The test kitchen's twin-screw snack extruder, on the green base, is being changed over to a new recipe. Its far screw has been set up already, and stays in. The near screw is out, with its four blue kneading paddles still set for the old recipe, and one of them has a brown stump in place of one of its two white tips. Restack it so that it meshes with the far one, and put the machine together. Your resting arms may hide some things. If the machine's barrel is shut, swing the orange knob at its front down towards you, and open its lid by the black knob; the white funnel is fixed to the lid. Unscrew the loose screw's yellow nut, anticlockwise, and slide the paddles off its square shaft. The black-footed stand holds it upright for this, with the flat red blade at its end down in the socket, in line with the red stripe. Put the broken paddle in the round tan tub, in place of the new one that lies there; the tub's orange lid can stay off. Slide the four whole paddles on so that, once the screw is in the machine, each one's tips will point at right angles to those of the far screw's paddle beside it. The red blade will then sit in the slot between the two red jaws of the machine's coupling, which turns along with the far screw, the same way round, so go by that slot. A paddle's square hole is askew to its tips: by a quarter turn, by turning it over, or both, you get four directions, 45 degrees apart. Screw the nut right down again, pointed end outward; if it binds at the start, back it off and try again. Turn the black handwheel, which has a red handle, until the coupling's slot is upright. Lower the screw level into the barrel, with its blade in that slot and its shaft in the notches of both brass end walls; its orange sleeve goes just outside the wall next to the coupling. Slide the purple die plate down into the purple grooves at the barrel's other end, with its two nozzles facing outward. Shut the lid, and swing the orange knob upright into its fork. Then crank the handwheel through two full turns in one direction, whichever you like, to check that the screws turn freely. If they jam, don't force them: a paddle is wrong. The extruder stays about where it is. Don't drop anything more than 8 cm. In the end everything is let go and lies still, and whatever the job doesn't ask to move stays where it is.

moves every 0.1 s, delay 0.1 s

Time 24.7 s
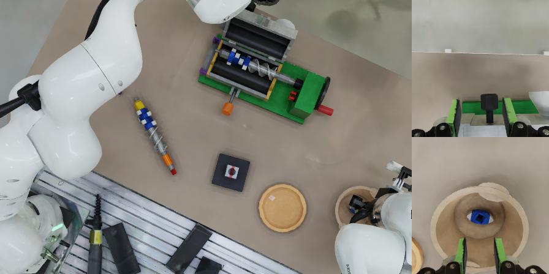C584 R601811239501600500592500462032e572699133 L530791368508598519592500461050e431736281

R501500499500455501500
R502499499500455501500
R501499499500455501500
R499499499500455500500
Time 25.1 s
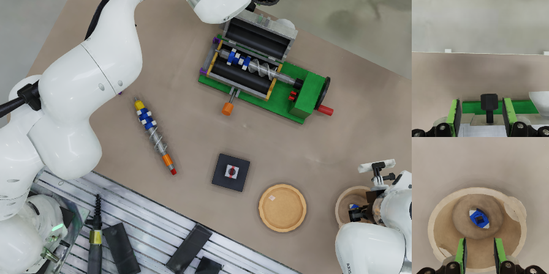C584 R602812239500600500596500527032e574699134 L530791368508598519592500461050e431736281

R500499499500455501500
R500499499500455501500
R500500499501475501500
R500500499501494500500
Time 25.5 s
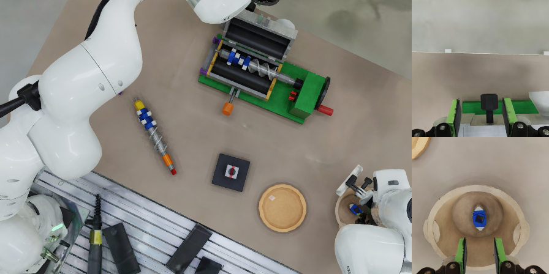C584 R602811239500600499562500578032e576699134 L530791368508598519592500461050e431736281

hold
hold
hold
hold
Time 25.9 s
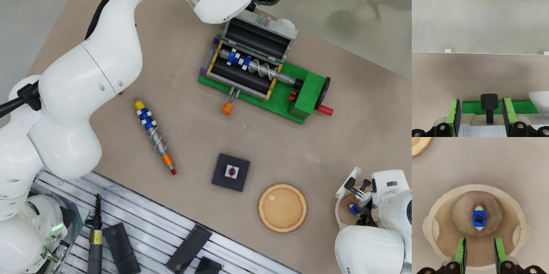C584 R602812239500600500560500580032e576699133 L530791368508598519592500461050e431736281

R499511499
R498523499500501501500
R499529500
R501525502
R500519502
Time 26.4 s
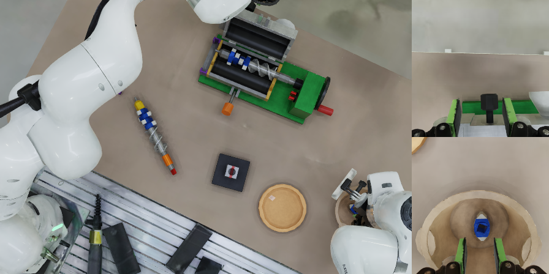C584 R601820239500600500561500579032e576699137 L530791368508598519592500461050e431736281

R500517501
R500514501
R500508501
R500506501
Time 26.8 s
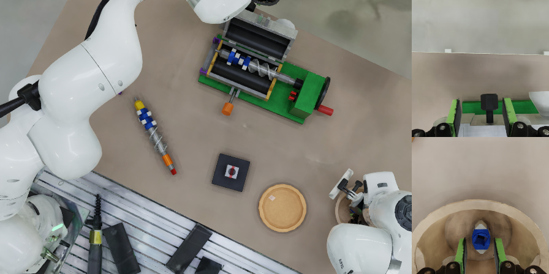C584 R601826239500600500561500579032e576699142 L530791368508598519592500461050e431736281

R500507500
R500509501
R500509501
R500508501
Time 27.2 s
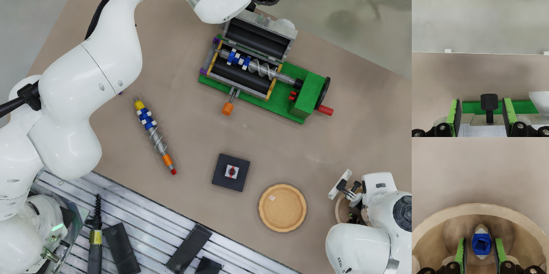C584 R601828239500600500561500579032e576699143 L530791368508598519592500461050e431736281

R500507500
R500504501500500500468
R500502501500500500468
R500501501500500500471
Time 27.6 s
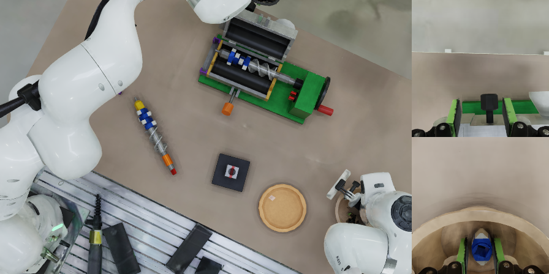C584 R601830239500600500561500579026e576699145 L530791368508598519592500461050e431736281

R501501501500500500478
R501501501500500500478
R500501501500500500478
R500490500
R500480500
R500463499
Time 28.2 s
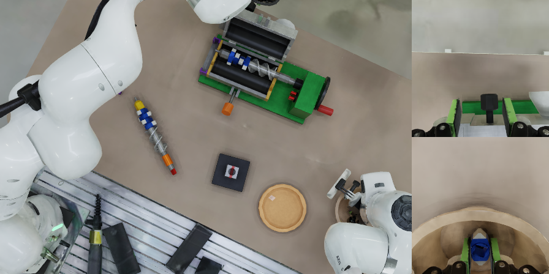C584 R601829239500600500561500579022e576699144 L530791368508598519592500461050e431736281

R500455498
R490464507
R480478515
R483494513
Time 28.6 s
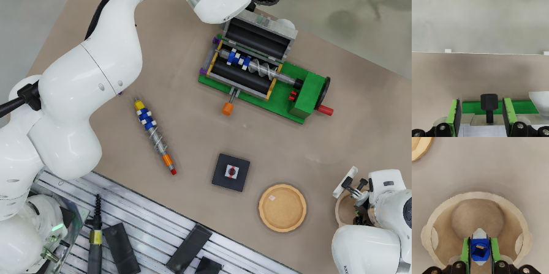C584 R599814241499600501561500579022e576699135 L530791368508598519592500461050e431736281

R484498514
R482499517
R471500524
R471502525
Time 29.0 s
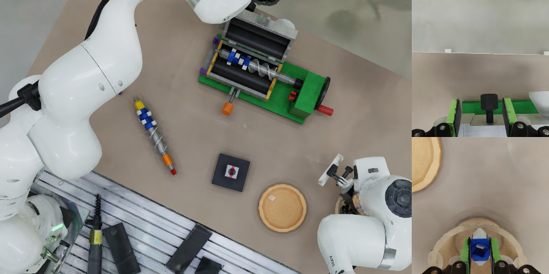C584 R590813248500600500561500579022e575698140 L530791368508598519592500461050e431736281

R475502523
R475501522
R474504523
R474506524
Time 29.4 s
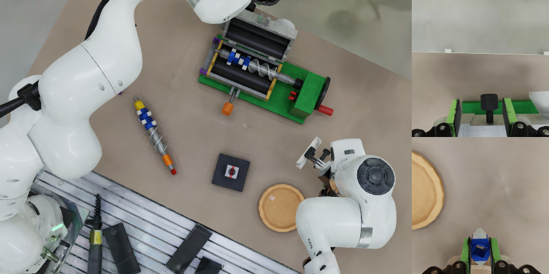C584 R579814257500600500561500579022e572699150 L530791368508598519592500461050e431736281

R474506523
R476512521
R480516518
R484518515
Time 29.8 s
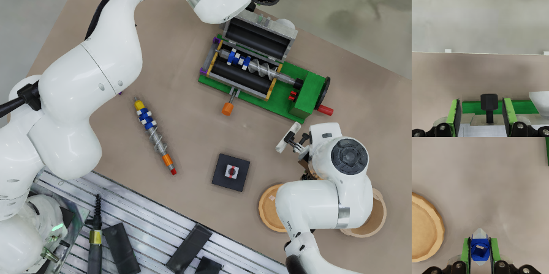C584 R569819266500600500561500579022e569700159 L530791368508598519592500461050e431736281

R489511511
R495509505
R499511501
R500513500
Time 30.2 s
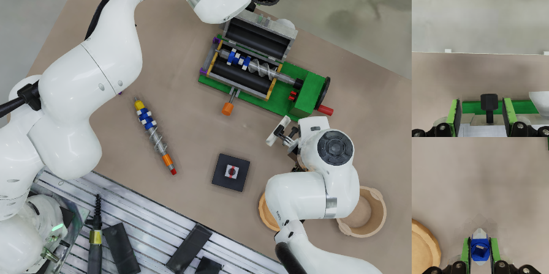C584 R565824270500600500561500579022e567702166 L530791368508598519592500461050e431736281

R499510501
R499506500
R499505500
R500506500
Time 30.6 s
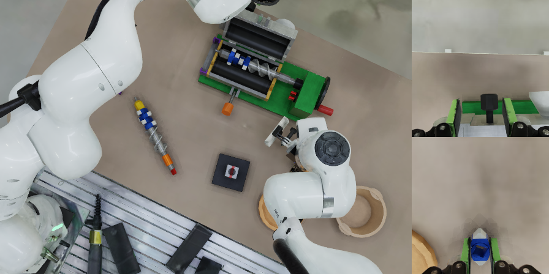C584 R565829270500600500561500579022e566703168 L530791368508598519592500461050e431736281

R500506501
R500507500
R500504500
hold
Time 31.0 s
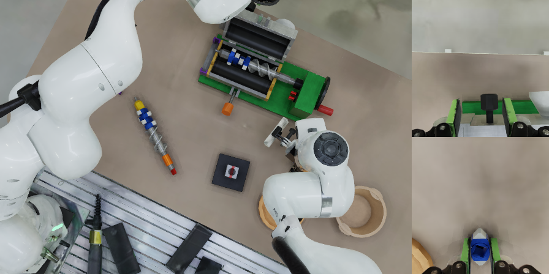C584 R565831270500600500561500579022e566703170 L530791368508598519592500461050e431735281

hold
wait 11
R500502500500500500516 L488494495499498500500
R500502500500500500516 L475487491498496500500
R500501500500500500516 L466482488498495500500
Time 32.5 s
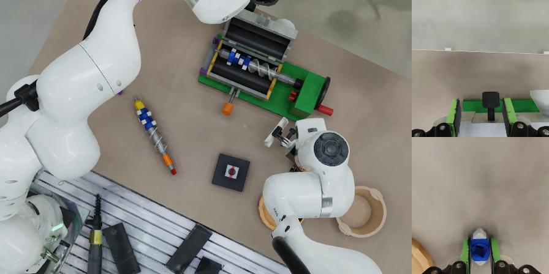C584 R565831270500600500561500579026e566703170 L527790367507598518593500463050e429733280

R500499500500500500509 L477488491499497499500
R500498499 L481494490498497499500
R500498499 L477494490498496500500
L466486489498495500500
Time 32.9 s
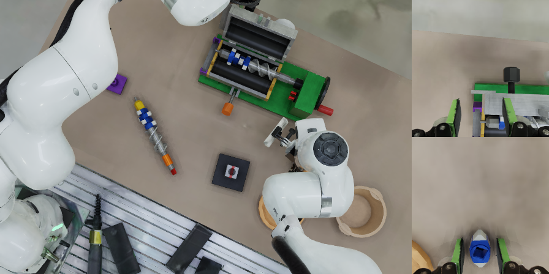C584 R565832270500600500561500579038e566703170 L517785363507598516595499468050e420721275

L477488491499497500500
R499491500 L479493490498497500500
R498482500 L477495490497497500500
R498475500 L466490488497496500500
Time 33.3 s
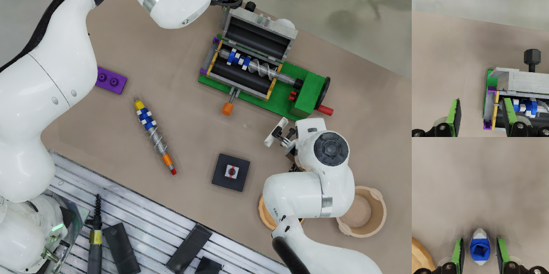C584 R564829270500600500561500579038e566703169 L506780360506599514597498474050e413714270

R499484499 L475489491
R489492502499502499528 L479494490499497500500
R478494505499503499528 L476496490498496500500
R471490508499503498526 L465492488498495500500
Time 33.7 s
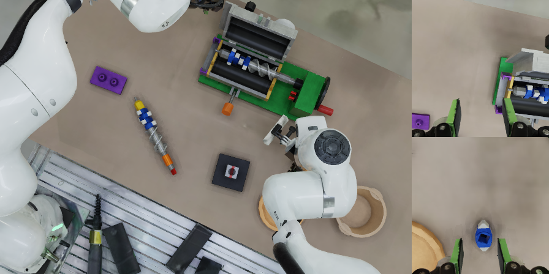C584 R561823270500600500562501578045e566702166 L495777356504599512598498479050e407708263

R483493505499503499516 L476491491
R483497505498503499506 L479495490498498500500
R475497507498504499500 L476497490498496500500
R464495509498504499500 L464493488498495500500
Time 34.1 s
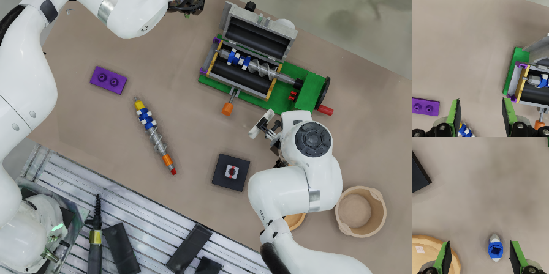C584 R552820272501600498566501575066e564703167 L484774352504599510599498484050e401704256

R476496506 L476492490
R482497506499503499500 L479496490498498500500
R476497507499504499500 L475498491497496500500
R463496508499503498500 L464494488497495500500
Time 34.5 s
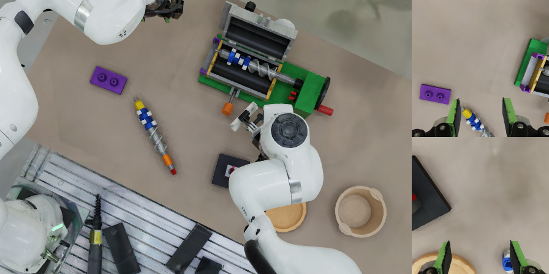C584 R541818275501600496569502572066e562704170 L473772348503600508599498490050e397701248

R476498506499502499500 L476493489
R481498506499503499500 L480497489499498501500
R477497507499504499500 L476499491498496501500
R464497509498504498500 L465495488498495500500
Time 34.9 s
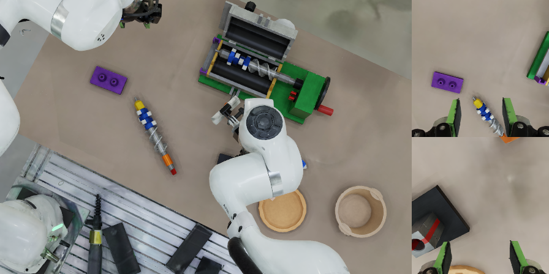C584 R531816277502600495572502570066e558706174 L462770344502600506600498495050e392699241

R475499506498503498500 L475494490499497499500
R481499508499503499500 L478497490498498500500
R476498507499503499500 L475500491498497501500
R464497507499504499500 L465497488498495501500
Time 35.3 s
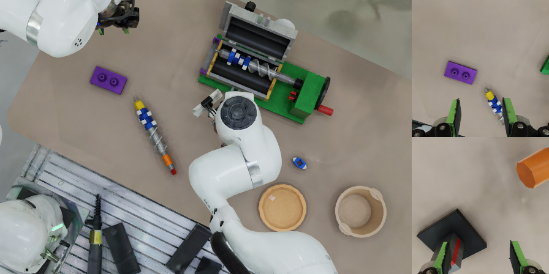C584 R520815279504600493575502566066e554709179 L451769340501600504600499501050e389698234

R475499506499503498500 L476495489499497500500
R480499507499503499500 L479497489498498500500
R476498508499503498500 L475500491498497500500
R464498509499504498500 L464499488498495501500
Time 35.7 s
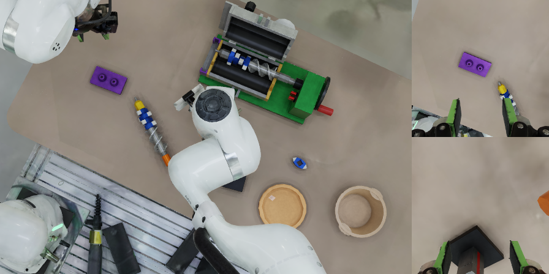C584 R508814281504600491578502563066e550712183 L440768336500600501600500507050e386698227

R476500506499503498500 L476497490
R480499507499503499500 L493498496
R475498508499503499500 L502501502
R461499509498504498500 L502500502
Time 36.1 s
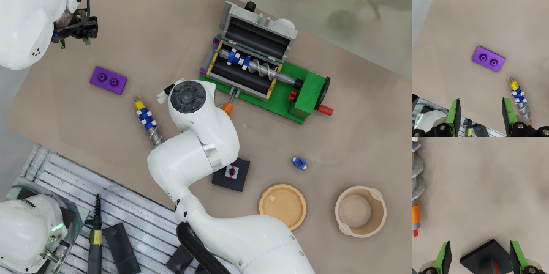C584 R498813284505599490581502559066e545717188 L431767332500600500599500510050e384698222

R476502506499503498500 L501499501
R481500508499502499500
R477497508499503499500
R464498508499504498500
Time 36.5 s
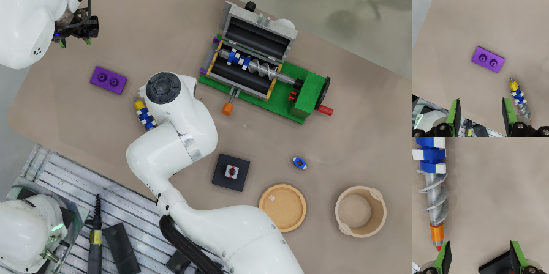C584 R487813286506599488583502556066e540723193 L432767333500600500599500510050e384698223

R475503506499503498500
R485501506
R488498506500502499500
R482499504500502499500
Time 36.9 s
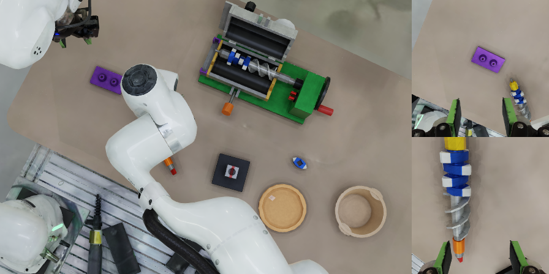C584 R477812289507599486585501553066e534732198 L432767333500600500599500510050e384698223

R484503503499502498500
R490501504
R493499504
R492500502
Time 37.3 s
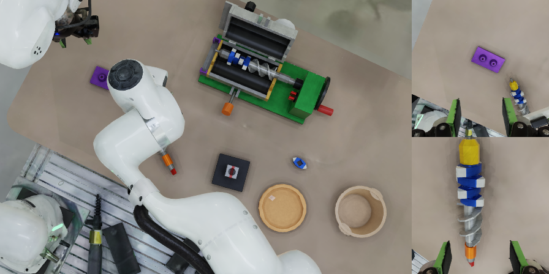C584 R472813290508599485586501551066e531739201 L432767333500600500599500510050e384698223

R492501501500501499500
R492502502
R492501503500502499500
R495501502
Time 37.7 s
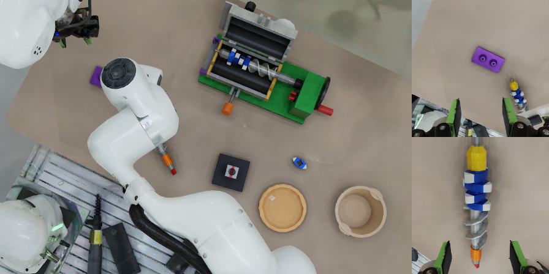C584 R469812290508598485587501550066e529742202 L432767333500600500599500510050e384698223

R498501501
hold
hold
R500515498501501500500
R500525496501502500500
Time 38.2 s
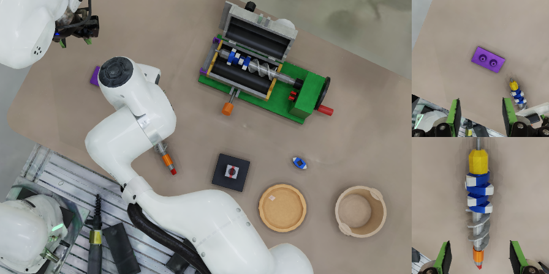C584 R468813290508598484587500549066e528744203 L432767333500600500599500510050e384698223

R500524496
R500516497
R500512498500501500500
R500515497
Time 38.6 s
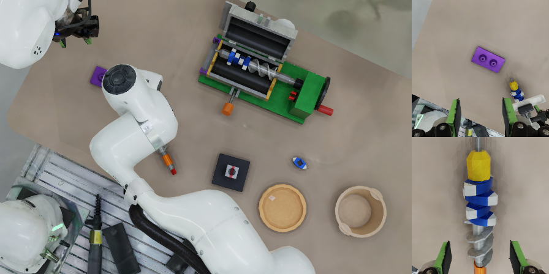C584 R468821289508598485588500548066e529742202 L432767333500600500599500510050e384698223

R500511499
R500508499
R500507499
R501508499
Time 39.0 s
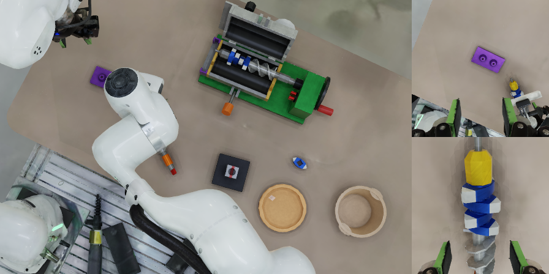C584 R468826288508598484588500547066e529742202 L432767333500600500599500510050e384698223

R500507499
R501507499
R500506498
R500503499501501500460
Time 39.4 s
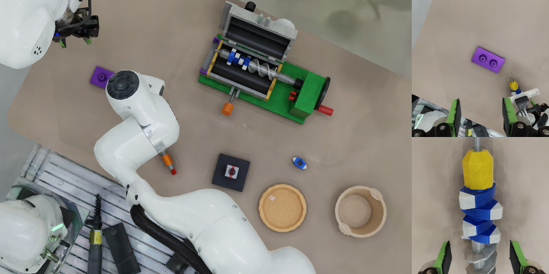C584 R468829288508598484588500547066e529742202 L432767333500600500599500510050e384698223

R500501500501501500460
R500500500500500500460
R500501500500500500460
R500501500500500500460
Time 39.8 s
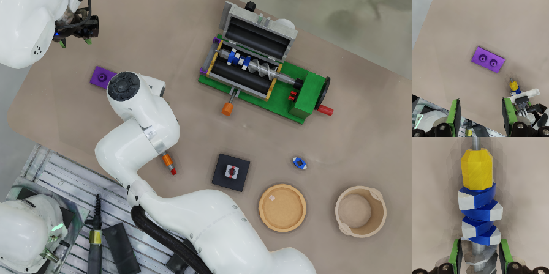C584 R468829288508599485589500546041e529741201 L432767333500600500599500510050e384698223

R500501500500500500462
R500501500500500500462
R500489500500500500462
R500478500
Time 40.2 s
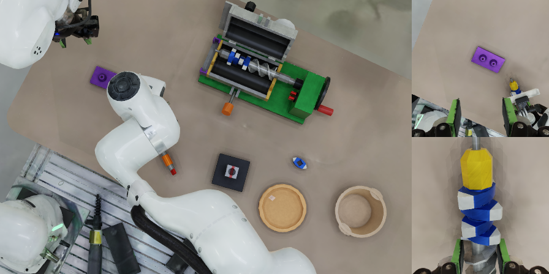C584 R468829288508599485589500546038e529740201 L432767333500600500599500510050e384698223

R500464499501499501490
R501459498502499503490
R502472498502499503490
R504474497505498507490 L511498491500508500500
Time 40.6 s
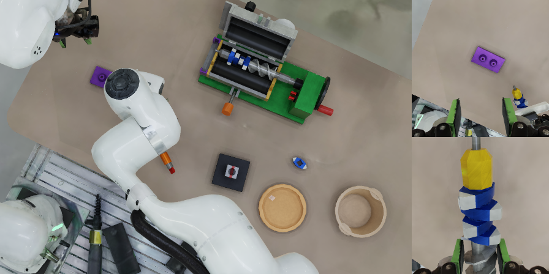C584 R468817288506599487588501547038e531735198 L432767333500600500599500510050e384698223

R504472498509496512490 L522495483500515500500
R505474495507497510490 L519496484500511500500
R509473492506497509490 L517496485500511499500
R505476497509496512490 L519497484499516499500
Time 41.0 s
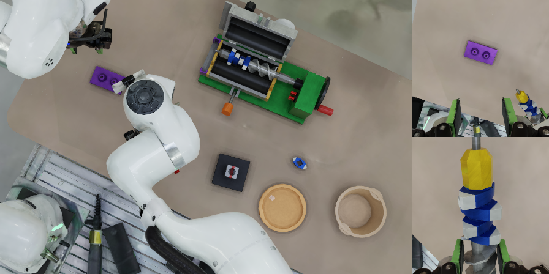C584 R470806287493600497586507551038e539721190 L439766328499600500600501494050e383698222

R505479497508497510490 L518497485500512500500
R512473491508497509490 L518495484500511500500
R507473494510496511490 L519495484500515499500
R508480496508497510490 L518497485500511499500
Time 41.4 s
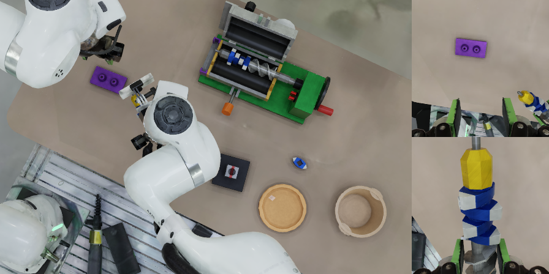C584 R472796287479597508581513557038e546712181 L446764322500600500597500474050e383698221

R515478490508497509490 L517497484500511500500
R511475493511496511490 L518496483500516500500
R511480493509497509490 L518496485500512500500
R516480487508497508490 L519496485500511500500
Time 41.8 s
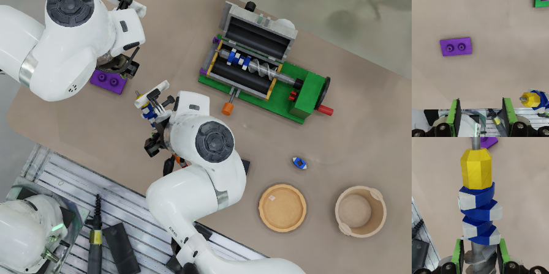C584 R478787285464591520577516562038e554705170 L455763315500600500590500455050e382698220

R514478491511496511490 L518497485500515500500
R514483493509498509490 L518497486500511500500
R519483487509497508490 L518496485500511500500
R517482489512496510490 L519496485500516500500
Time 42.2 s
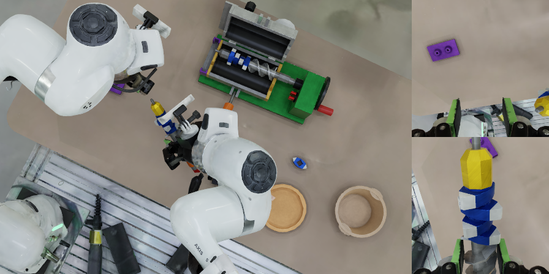C584 R484780281453583529572517567038e560700157 L462761309500600500580501441050e382698220

R517487491509498509490 L519497486500512500500
R521488486509498508490 L519497485500511500500
R519487489512497510490 L519496486499515500500
R519491490510498509490 L518497486499511500500
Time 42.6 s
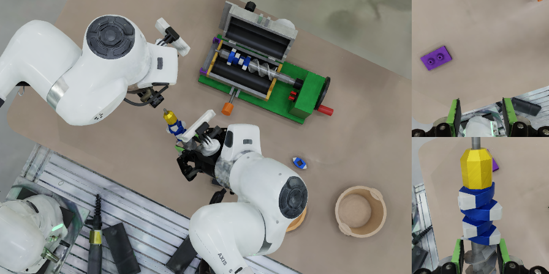C584 R492775278442572539568516572038e564699148 L470760303500600500567500426050e383698221

R521494486510497508490 L519497485500511500500
R519493488513497510490 L520496485500516499500
R520496490510499509490 L518496486500512499500
R522498487510498508490 L518497486500511500500
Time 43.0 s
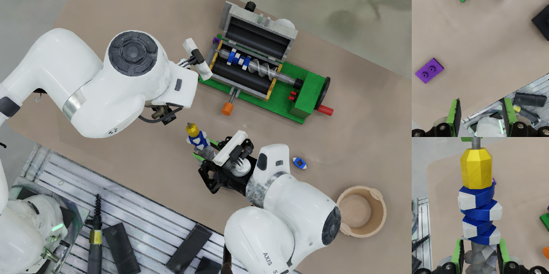C584 R502773274433557547564513575038e570698139 L478758296500600500551500414050e384698223

R519499487513497509490 L519497486500515500500
R519503489511499509490 L519496485500512500500
R520506489511499509490 L519496485500511501500
R516507490514498509490 L520496486500515500500
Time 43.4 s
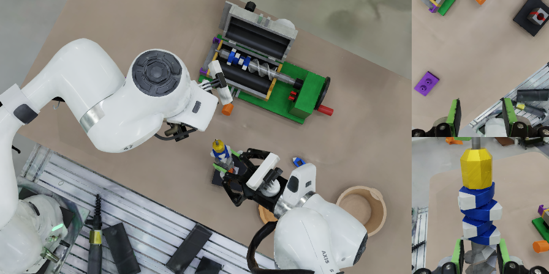C584 R511775269426542553562509578038e576699133 L486757290500600500535500406050e386698225

R515509491511499508490 L518497487500512500500
R516513492512499508490 L517497486500512500500
R509515494514499509490 L519495486500515500500
R509517495511500508490 L519496485500511500500
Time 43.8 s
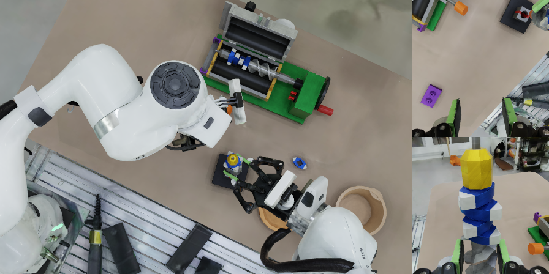C584 R517780266422525557560502580038e578699133 L493756285500600500515500401050e389698227

R506508499505500503490 L519497485500512501500
R494490503 L520496485499516500500
R495492501 L518496486500511500500
R500498499 L518497486500511500500
